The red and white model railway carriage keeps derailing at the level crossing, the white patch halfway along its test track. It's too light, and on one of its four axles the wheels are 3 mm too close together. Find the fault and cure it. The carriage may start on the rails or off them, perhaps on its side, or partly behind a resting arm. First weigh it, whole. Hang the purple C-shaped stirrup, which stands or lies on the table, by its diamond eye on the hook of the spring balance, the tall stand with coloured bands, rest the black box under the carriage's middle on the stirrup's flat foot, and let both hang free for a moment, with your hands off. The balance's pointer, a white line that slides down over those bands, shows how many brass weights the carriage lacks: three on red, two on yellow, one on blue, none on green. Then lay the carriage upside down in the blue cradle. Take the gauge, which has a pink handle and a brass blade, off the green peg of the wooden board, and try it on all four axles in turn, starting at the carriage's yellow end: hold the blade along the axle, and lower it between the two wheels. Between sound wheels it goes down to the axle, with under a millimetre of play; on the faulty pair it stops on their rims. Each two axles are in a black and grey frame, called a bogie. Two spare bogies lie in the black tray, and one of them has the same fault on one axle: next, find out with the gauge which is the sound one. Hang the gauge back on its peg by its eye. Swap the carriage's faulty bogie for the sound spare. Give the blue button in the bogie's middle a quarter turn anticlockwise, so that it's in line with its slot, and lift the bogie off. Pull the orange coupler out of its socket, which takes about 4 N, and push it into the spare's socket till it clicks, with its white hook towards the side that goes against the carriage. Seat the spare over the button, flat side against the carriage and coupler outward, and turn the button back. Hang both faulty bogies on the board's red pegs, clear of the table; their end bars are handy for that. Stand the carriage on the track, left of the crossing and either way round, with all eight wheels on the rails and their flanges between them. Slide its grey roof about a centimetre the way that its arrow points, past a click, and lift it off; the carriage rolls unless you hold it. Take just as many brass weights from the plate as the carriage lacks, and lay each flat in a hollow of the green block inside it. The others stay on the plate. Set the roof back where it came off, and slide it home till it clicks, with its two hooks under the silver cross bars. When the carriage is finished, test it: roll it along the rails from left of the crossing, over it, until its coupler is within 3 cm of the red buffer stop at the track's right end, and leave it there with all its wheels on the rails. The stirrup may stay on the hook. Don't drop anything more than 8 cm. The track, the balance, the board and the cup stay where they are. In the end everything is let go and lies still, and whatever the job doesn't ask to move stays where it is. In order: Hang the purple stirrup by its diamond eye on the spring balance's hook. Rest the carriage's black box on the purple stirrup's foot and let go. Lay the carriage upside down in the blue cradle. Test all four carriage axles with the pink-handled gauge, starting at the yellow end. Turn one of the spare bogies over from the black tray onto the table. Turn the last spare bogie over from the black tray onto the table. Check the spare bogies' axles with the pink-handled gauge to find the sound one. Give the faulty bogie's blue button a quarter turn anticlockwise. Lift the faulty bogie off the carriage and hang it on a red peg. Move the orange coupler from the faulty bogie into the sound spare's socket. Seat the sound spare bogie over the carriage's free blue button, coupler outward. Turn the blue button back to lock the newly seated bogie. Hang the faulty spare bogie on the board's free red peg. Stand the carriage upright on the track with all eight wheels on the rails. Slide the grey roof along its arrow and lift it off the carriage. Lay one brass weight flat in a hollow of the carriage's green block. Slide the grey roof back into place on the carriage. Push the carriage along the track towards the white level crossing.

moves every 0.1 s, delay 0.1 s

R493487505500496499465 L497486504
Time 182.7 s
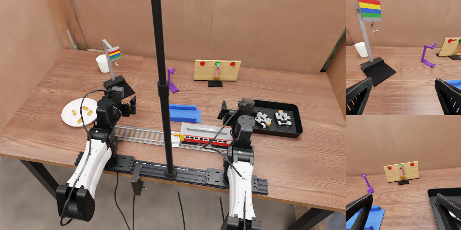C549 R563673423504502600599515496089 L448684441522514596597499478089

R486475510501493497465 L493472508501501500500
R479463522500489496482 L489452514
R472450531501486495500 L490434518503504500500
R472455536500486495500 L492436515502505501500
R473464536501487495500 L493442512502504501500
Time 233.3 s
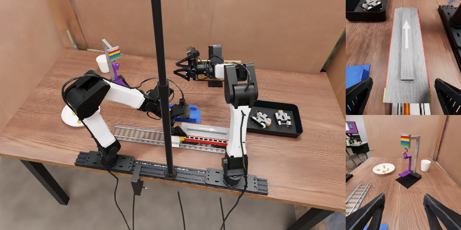C549 R500669472403516516516499599054 L518704411576564488481504402089

L513517495
L510515497499498503500
L507512499499498502500
L507510500
L504506501
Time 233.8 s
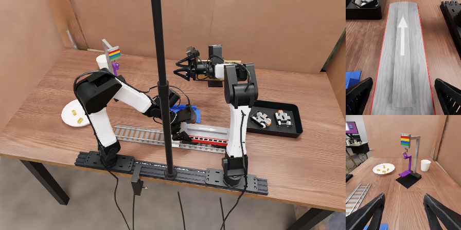C549 R500669472403516516516499599054 L523709409576564489482504402089

L501505501
L500502501
hold
L500501501499500501460
L500501501500500501460
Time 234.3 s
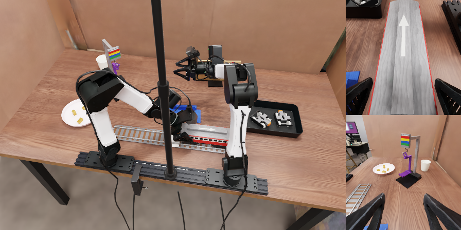C549 R500669472403516516516499599054 L524710409575565489483503402069

L501501501500500501460
L501501500500500501460
L501501501500500501460
L501501500500500501460
L507476505502501495490
L513453509505502489490
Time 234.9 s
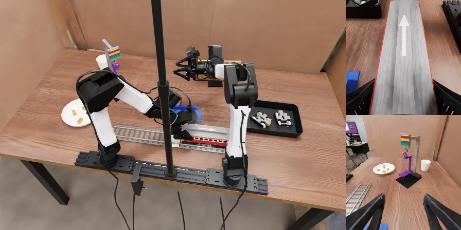C549 R500669472403516516516499599054 L524710410575565488483503402068

L512443508505502489490
L512436505505502488490
L500441509505500488490
L488449513504497488490
L485457515504497488490
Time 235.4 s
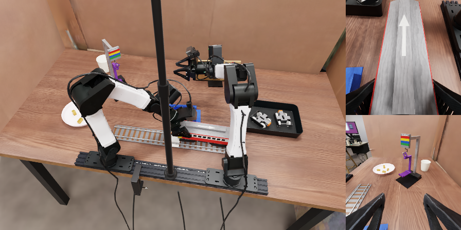C549 R500669472403516516516499599054 L519703410571569490486500401068

L480465517504496489490
L474473515503496490490
L473476514503496490490
L474474515504496489490
L474473515504497489490
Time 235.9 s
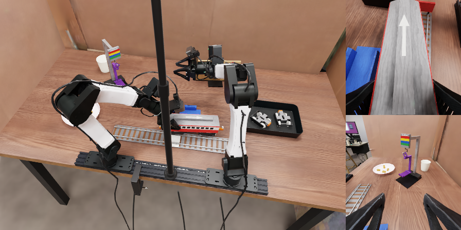C549 R500669472403516516516499599054 L505701419571570501501501400068

L477473513504498489490
L476474514505498489490
L475475514505498488490
L477475513506498488490
L479471516508499488490
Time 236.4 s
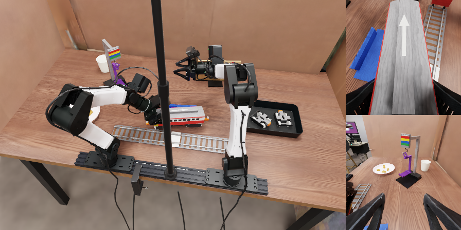C549 R500669472403516516516499599054 L490700426570571511516500401068

L480467519509499488490
L480463523511499488490
L478464525511498489490
L476465527512497490490
L478467527512497490490
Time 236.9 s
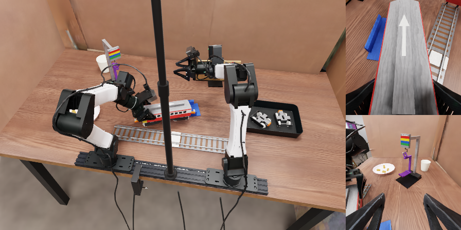C549 R500669472403516516516499599054 L476700432568571518528497404068

L477469527512498491490
L475470527511498491490
L478469526512498490490
L478467528514498490490
L477467528513498490490
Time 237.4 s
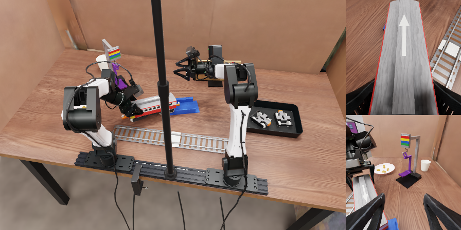C549 R500669472403516516516499599054 L462700438564572525540497408068

L478468528513498491490
L476468529514497491490
L473469529514496491490
L475469528513496491490
L475469530514496492490
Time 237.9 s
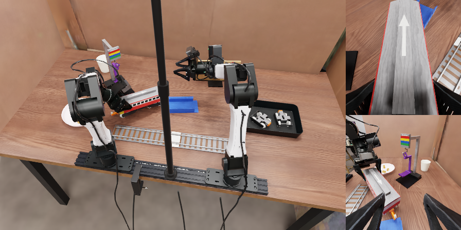C549 R500669472403516516516499599054 L447700445561572533550496414068

L478469530514497492490
L480470529514497492490
L490470522513499492490
L494472522512501493490
L495474522512502493490
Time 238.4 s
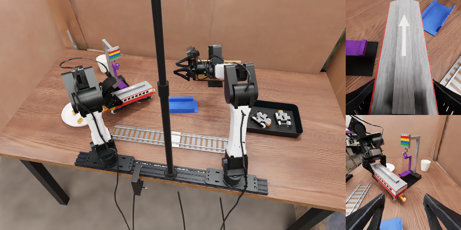C549 R500669472403516516516499599054 L436699451558572538557497418068

L494475524512501493490
L495475522512501493490
L497474521512501493490
L497475521512501494490
L498475520512501494490
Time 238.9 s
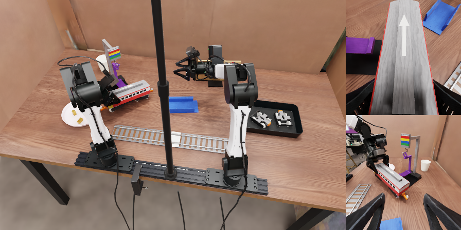C549 R500669472403516516516499599054 L433701455558573537557496418068

L498475520512501494490
L497475520512501494490
L498475519512501495490
L499474516512501495490
L501473515513501495490
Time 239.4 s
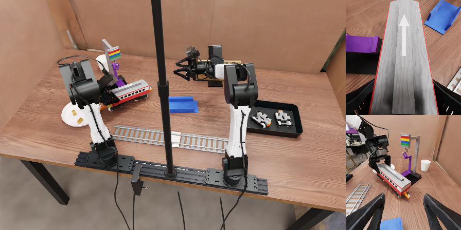C549 R500669472403516516516499599054 L431702457558573536558495418068

L502473515513502494490
L502473514513502494490
L502473515513501494490
L503475512511501493490
L506478509509501493490
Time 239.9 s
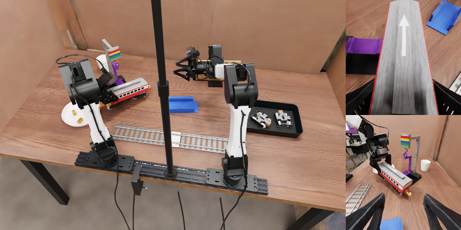C549 R500669472403516516516499599054 L430699459558571540558499418068

L507482505507502494490
L506487503505501495490
L504490502504501497490
L503493501
L501497500
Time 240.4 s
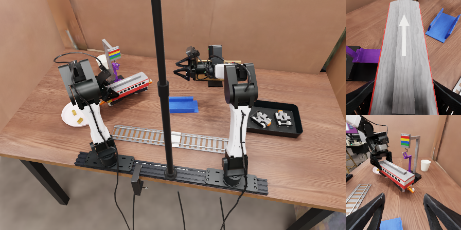C549 R500669472403516516516499599054 L432695460562566543556501417068

hold
hold
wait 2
L499499506500501501490
L498498513501502501490
L493498518
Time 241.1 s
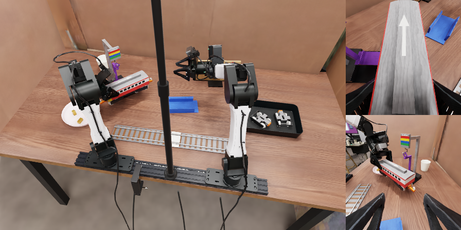C549 R500669472403516516516499599054 L431693462561565545556505417068

L490504519499501499490
L489510518497500498490
L488510518496500498490
L491509512496500498490
L492508511497500499490
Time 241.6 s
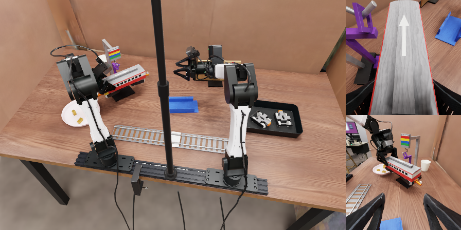C549 R500669472403516516516499599054 L426692471561565546556507417068

L494509509497500498490
L493510510496500498490
L495510507496500498490
L496510506496500498490
L496509505496500498490
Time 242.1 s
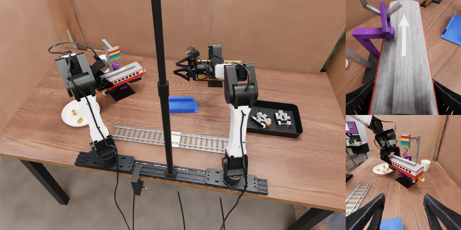C549 R500669472403516516516499599054 L423691475560565546556507417068

L496510506496500498490
L495510506496500498490
L495510506496500498490
L497510504497500498490
L498510502497500498490
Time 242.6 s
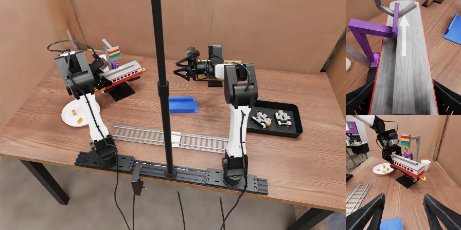C549 R500669472403516516516499599054 L421692477561565546555507417068

L499510500497500498490
L499510501496500498490
L499510500496499498490
L499510500496499498490
L499508500497499498490
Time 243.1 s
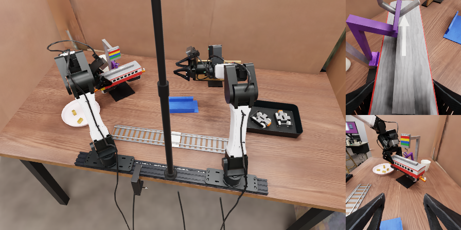C549 R500669472403516516516499599054 L421692477561565545555506417068

L499506500
L500503500
hold
hold
hold
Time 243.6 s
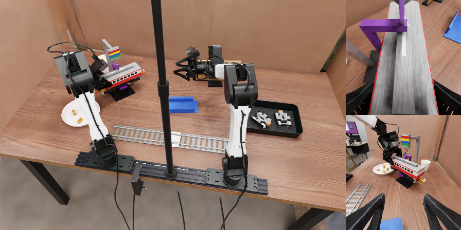C549 R500669472403516516516499599054 L421694477562565544556504417068

hold
hold
hold
L503507496498500499490
L505513493496500498490
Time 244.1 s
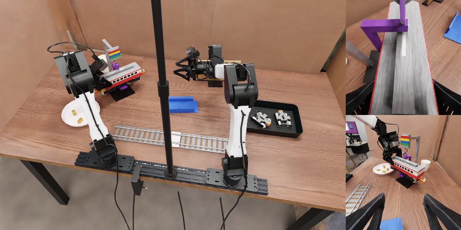C549 R500669472403516516516499599054 L421694477562565544556503417068

L505515492495500498490
L505517492494501497490
L505517492494501497490
L505517492494501498490
L505514492495501498490
